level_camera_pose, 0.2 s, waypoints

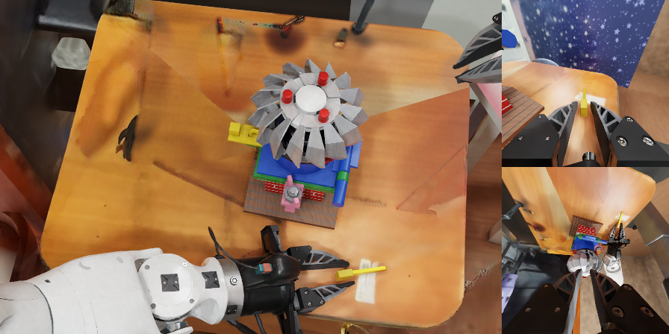R 235 662 402, -76 64 -9, 11 -1 -99, 16. L 118 911 229, 91 37 18, 19 -1 -98, 22. Camera 924, 0 92 39, 100 0 0
R559665350424564491511499401016 L529728307591537518519499402022

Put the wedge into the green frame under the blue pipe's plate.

L529728307591538518519499402015
